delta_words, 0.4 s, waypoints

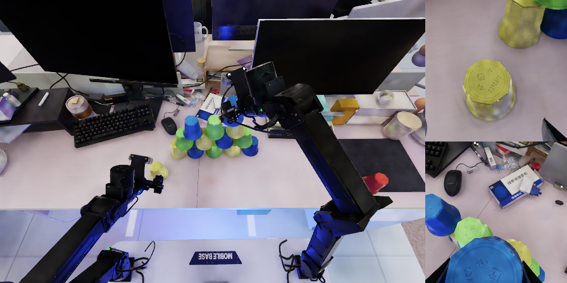R 63 469 415, -36 71 61, 86 0 51, 53. L -238 702 290, 14 71 69, 98 0 -20, 86. Camera 805, 0 85 53, 100 0 0

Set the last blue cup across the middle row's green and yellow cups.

R left 17 down 26 away 30 tipaway 0 close 14 L right 7 down 34 away 34 tipaway 0 open 1
